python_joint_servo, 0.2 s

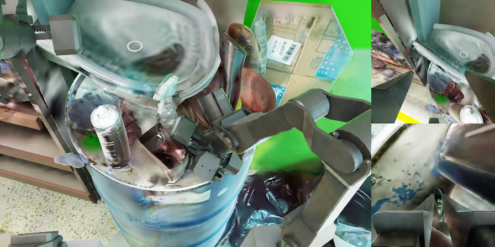R joints 26 97 32 3 -9 -126, 279 -62 19, 35 36 -87, 34 82 47, 10. L joints 0 70 74 -43 -1 -1, 356 236 330, 77 2 -64, 3 -100 0, 86. Camera -119 10 717, 57 -6 -82, -8 -100 2
right.servo_j([0.458, 1.688, 0.563, 0.050, -0.163, -2.201])
right.gripper.move(0.010)
left.servo_j([0.005, 1.228, 1.285, -0.754, -0.014, -0.013])
left.gripper.move(0.086)

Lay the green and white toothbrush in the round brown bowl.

right.servo_j([0.427, 1.571, 0.563, -0.089, -0.248, -2.348])
right.gripper.move(0.000)
